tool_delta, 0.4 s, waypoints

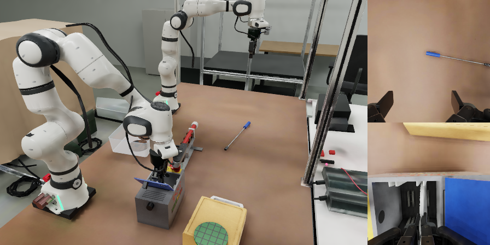R -96 749 864, 1 100 2, -29 2 -96, 7. L 427 406 1647, 2 100 0, -37 1 -93, 90. Camera 890, 0 47 88, 100 0 0

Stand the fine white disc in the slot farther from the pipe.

R501499507500500500493
